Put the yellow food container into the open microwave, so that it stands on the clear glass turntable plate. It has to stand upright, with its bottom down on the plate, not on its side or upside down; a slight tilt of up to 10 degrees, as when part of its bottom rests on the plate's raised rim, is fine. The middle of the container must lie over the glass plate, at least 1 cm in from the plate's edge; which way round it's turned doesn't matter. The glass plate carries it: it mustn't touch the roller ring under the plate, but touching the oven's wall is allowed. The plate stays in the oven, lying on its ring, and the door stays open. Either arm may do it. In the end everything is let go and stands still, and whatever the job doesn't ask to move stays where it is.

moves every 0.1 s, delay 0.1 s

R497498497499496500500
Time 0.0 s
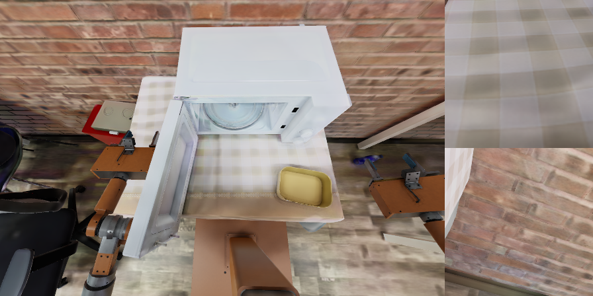C570 R629623288503534594594467508088e646605142 L433626311502537593600500498088e427619166

R493496494498491500500
R491493489498485500500
R488492485497481501500
R488493483496479500500
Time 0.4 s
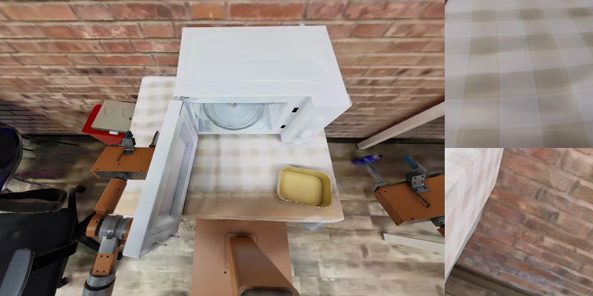C570 R626621285491535593593470521088e660599142 L433626311502537593600500498088e428619166

R487492483496478500500
R487494481496478500500
R488495481497478499500
R488497480496478499500
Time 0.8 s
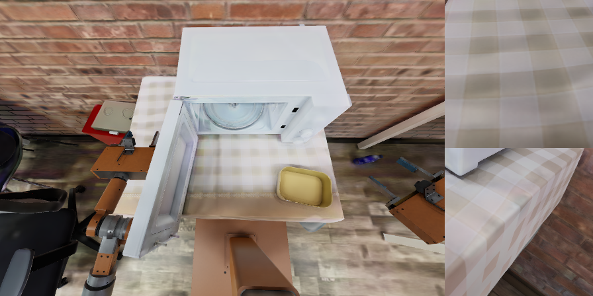C570 R618617278460539583582475551088e695573154 L433626311502537593600500498088e428619166

R484497484498482499500
R499497492499488498500
R497499486500492497500
R501496495502496498500e505485508
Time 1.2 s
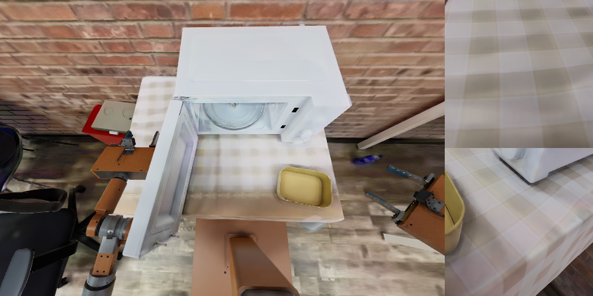C570 R611616269439542567565478573088e711550176 L433626311502537593600500498088e428619166

Re502494505
R502500501
hold
hold
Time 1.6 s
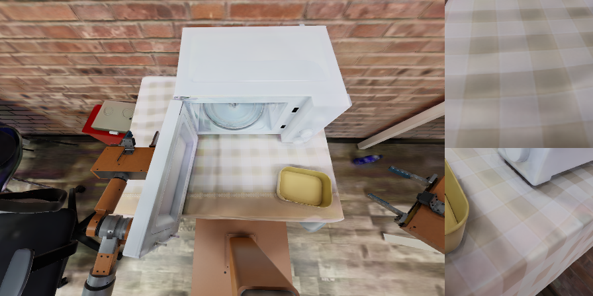C570 R611615268437542566563477574088e712547177 L433626311502537593600500498088e428619166

hold
hold
hold
hold
Re500499500
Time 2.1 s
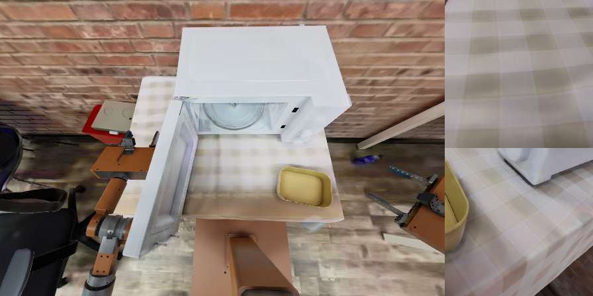C570 R611615268438542566563477574088e712547177 L433626311502537593600500498088e428619166

R501499499e500499499
R502499499e500497497
R504498498e500497495
R505497497501501500500e500495493
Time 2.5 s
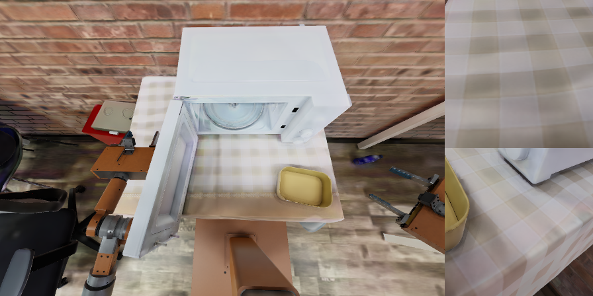C570 R612615268438542566563477574088e713546177 L433626311502537593600500498088e428619166

R506497497e500495491
R507498495500501499500e500493490
R509497495e500491489
R509496494501501499500e500490489
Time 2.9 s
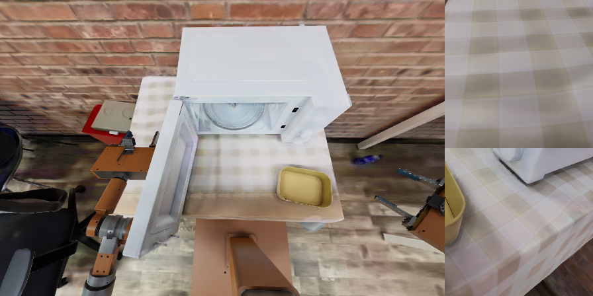C570 R614613267438541567564476573088e713544174 L433626311502537593600500498088e428619166

R509495494e500488489
R510495493501501499500e500486490
R510495493501500498500e500484492
R510495494e500483494
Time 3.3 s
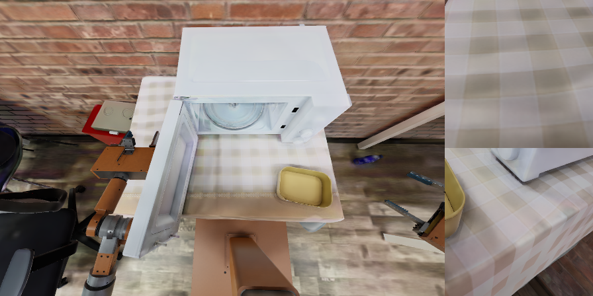C570 R617611264439541568564474573088e713538170 L433626311502537593600500498088e428619166

R509493494500499498500e500481496
R508493494500498498500e500478499
R506494494500497498500e500478502
R505496493499497498500e500478505
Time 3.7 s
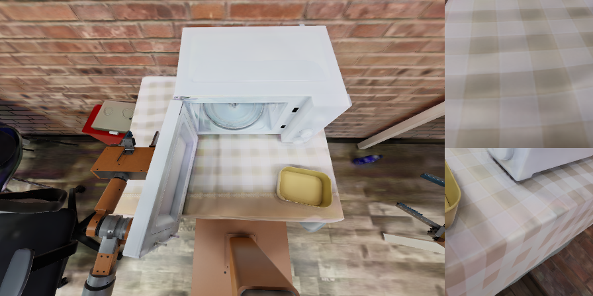C570 R622607262439541568561470573088e713529169 L433626311502537593600500498088e428619166

R503496493498496498500e500477508
R501497493498495498500e500479511
R499497494499495499500e500481514
R497497496499494499500e500483516
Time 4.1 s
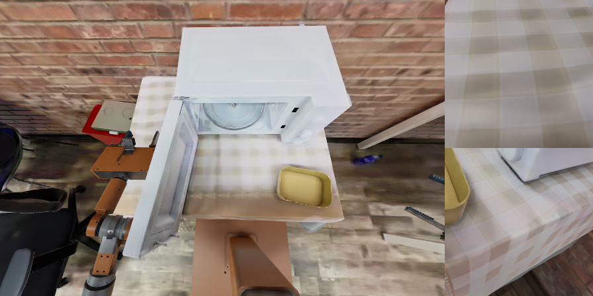C570 R623604260436543564556469577088e713520172 L433626311502537593600500498088e428619166

R495500495497493499500e500485518
R493500497498493500500e500488520
R492501497498493500500e500491522
R490504496497493500500e500493522
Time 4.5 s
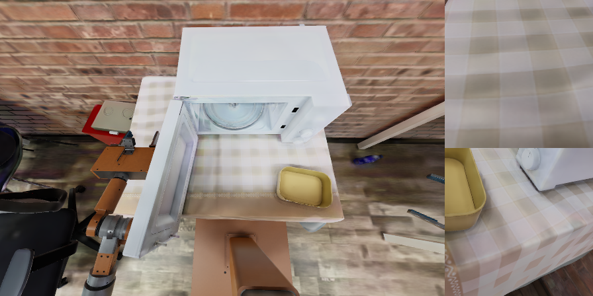C570 R620603259430545556547471583088e713514180 L433626311502537593600500498088e428619166

R488504497497492500500e499497523
R488506496496492501500e499499523
R487506497497493502500e499502523
R486508496497493502500e499505522
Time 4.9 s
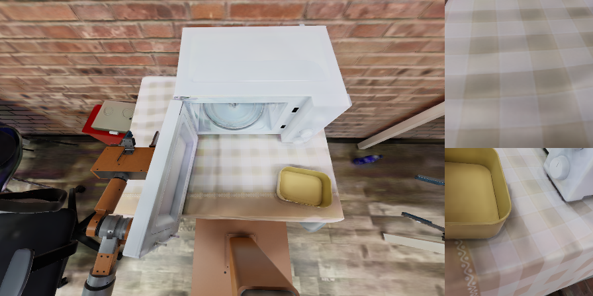C570 R615604258424546546538474589088e713513189 L433626311502537593600500498088e428619166

R486509495496493502500e499507520
R487509496496494502500e499509519
R487509496497495502500e499510517
R487509495497495502500e499512515
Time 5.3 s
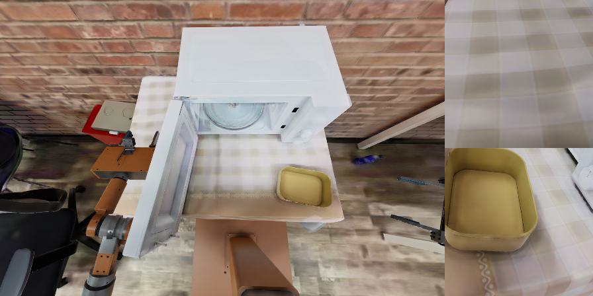C570 R610608257419546536529479593088e713516198 L433626311502537593600500498088e428619166

R488509495497495502500e499512513
R489509495497496502500e499513512
R490509495497497502500e499512510
R492508496498497502500e499512508
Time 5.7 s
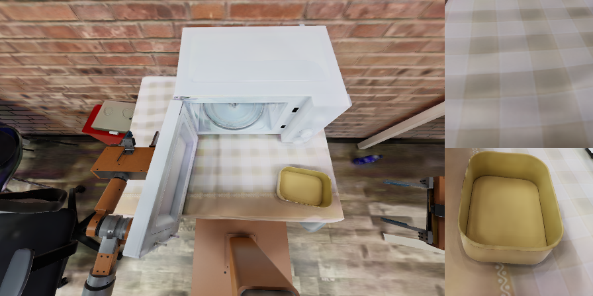C570 R605611256415545528524484596088e712521203 L433626311502537593600500498088e428619166

R493508496498497501500e499511506
R494507497498498501500e499509505
R495504497e499507504
R497503498499499501500e499505502
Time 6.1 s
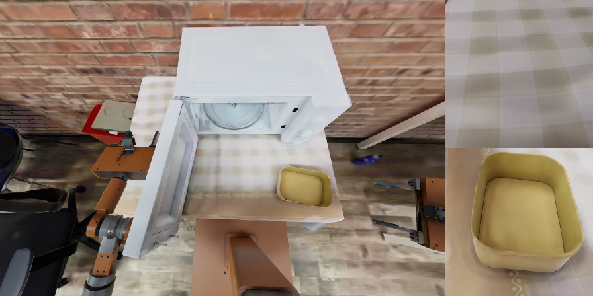C570 R602614254413544524520487597088e712525206 L433626311502537593600500498088e428619166

R498502499e500504501
Re500501500
hold
hold
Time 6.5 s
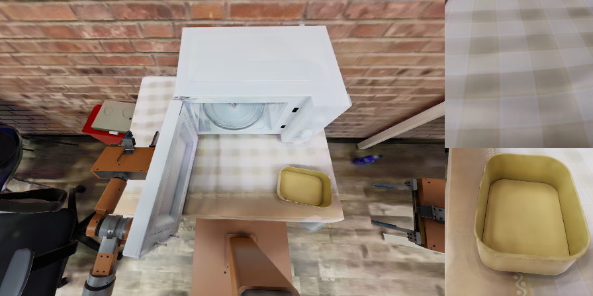C570 R601615254413543523520488597088e712527207 L433626311502537593600500498088e428619166

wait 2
R490507498500500500478
R481514497500500500478
R470521495499499500465
R463526494499499500474
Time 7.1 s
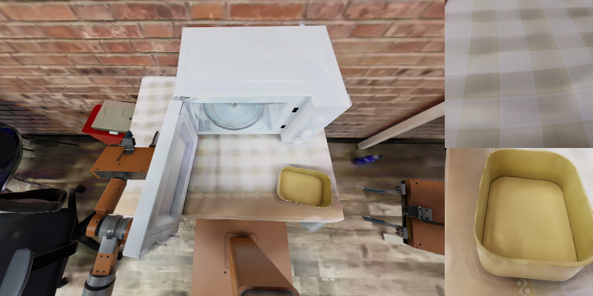C570 R596620254413544524520487597065e710532211 L433626311502537593600500498088e428619166

R460526493500499501474
R460527493500500501484
R466527494499500501492
R473525496
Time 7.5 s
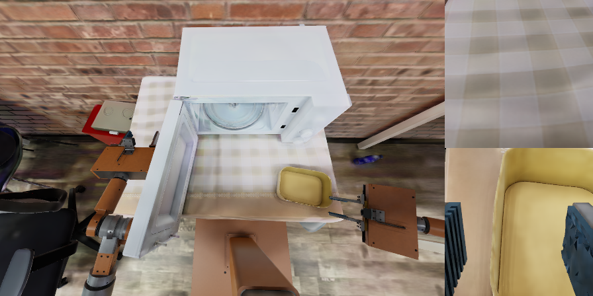C570 R581629253413543523520487597037e705548221 L433626311502537593600500498088e428619166

R480523500
R484521500
R488518501
R490515501
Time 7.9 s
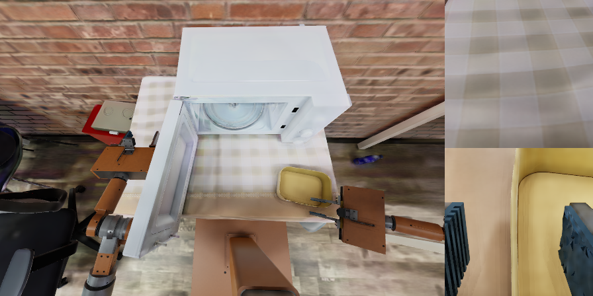C570 R571640253413543523520488597035e699561224 L433626311502537593600500498088e428619166

R495508500
R498501499
hold
hold
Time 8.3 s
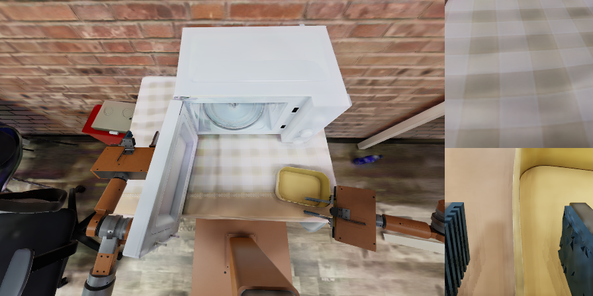C570 R569643253412542523519487597035e697565225 L433626311502537593600500498088e428619166

R501501500500500499466
R501501500500500499466
R500500500499500500476
R500500499499500501488
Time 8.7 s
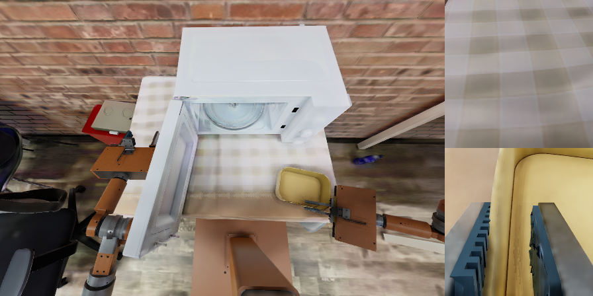C570 R569643253413543523519487597008e697565226 L433626311502537593600500498088e428619166

hold
hold
hold
R500490500
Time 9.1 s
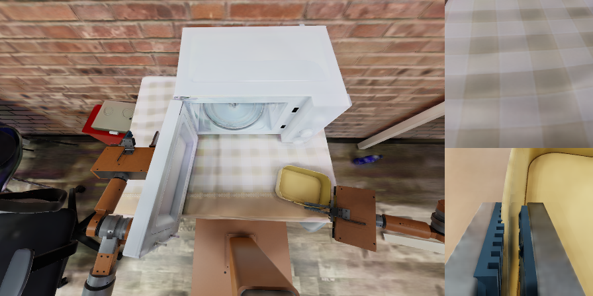C570 R569643253412542522519488597004e697565225 L433626311502537593600500498088e428619166

R500479500
R493467506501503500497
R487460512501506500497
R471472522500513500497
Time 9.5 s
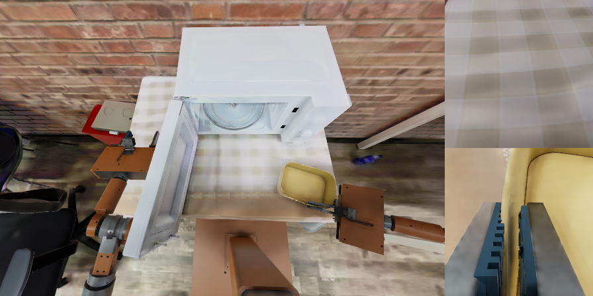C570 R568636254414544525522488597004e698561227 L433626311502537593600500498088e428619166

R458487533501519500497
R452494532500520501497
R450496531500521502497
R449496532500521502497
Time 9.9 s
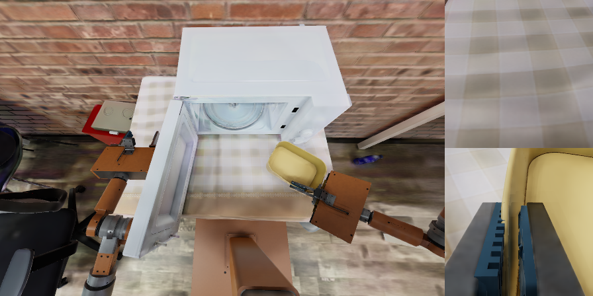C570 R555629268424545547547487587004e688579227 L433626311502537593600500498088e428619166

R448496532499521502497
R447495533500521502497
R448495532500521501497
R450495530500520501497
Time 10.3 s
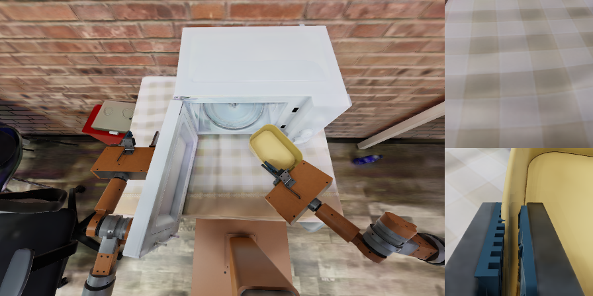C570 R532629286447544573576487563004e649608224 L433626311502537593600500498088e428619166

R453496529500518502497
R464496521500513502497
R475496514500509501497
R487498507500505500497
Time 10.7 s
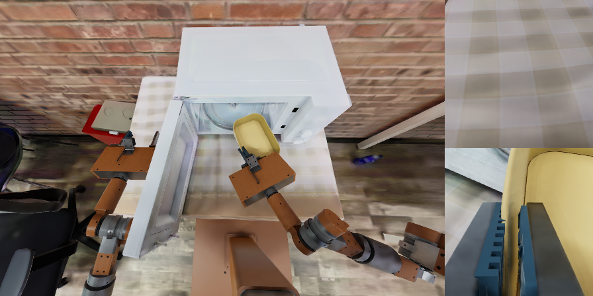C570 R516628297466543584590488543004e616616220 L433626311502537593600500498088e428619166

R497499501
hold
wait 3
R496500512
R492500524499499499497
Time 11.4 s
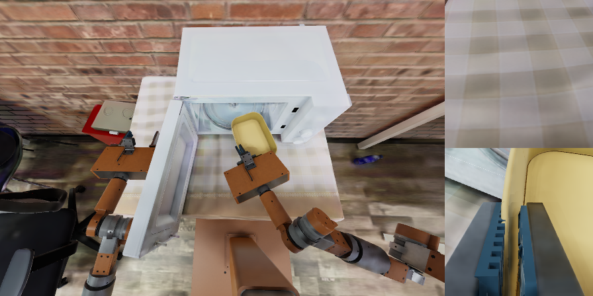C570 R514628299469544584591488540004e611616221 L433626311502537593600500498088e428619166

R490500537
R487499545499500500497
R486499547
R486498548499501499497
